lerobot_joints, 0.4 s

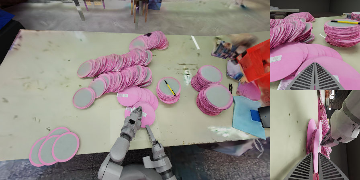R joints -33 -49 -74 -103 -27 -44 -28, 599 -145 43, 96 17 -21, 20 3 98, 13. L joints 25 -5 28 -65 -5 29 -6, 732 -117 53, 74 -46 -49, -53 -85 0, 0. Base. Camera 521 -37 777, 44 -8 -89, -14 -99 2
{"right_j1.pos": -32.6, "right_j2.pos": -49.4, "right_j3.pos": -74.2, "right_j4.pos": -103.5, "right_j5.pos": -26.9, "right_j6.pos": -44.2, "right_j7.pos": -27.8, "right_grip.pos": 11, "left_j1.pos": 24.7, "left_j2.pos": -4.6, "left_j3.pos": 27.8, "left_j4.pos": -64.7, "left_j5.pos": -4.8, "left_j6.pos": 28.6, "left_j7.pos": -5.8, "left_grip.pos": 0, "forward.pos": 0.0, "left.pos": 0.0, "turn_left.pos": 0.0}

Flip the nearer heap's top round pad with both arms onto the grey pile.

{"right_j1.pos": -32.6, "right_j2.pos": -49.4, "right_j3.pos": -74.2, "right_j4.pos": -103.5, "right_j5.pos": -26.9, "right_j6.pos": -44.2, "right_j7.pos": -27.8, "right_grip.pos": 10, "left_j1.pos": 27.3, "left_j2.pos": -3.9, "left_j3.pos": 28.1, "left_j4.pos": -69.3, "left_j5.pos": -4.7, "left_j6.pos": 30.8, "left_j7.pos": -5.1, "left_grip.pos": 0, "forward.pos": 0.0, "left.pos": 0.0, "turn_left.pos": 0.0}
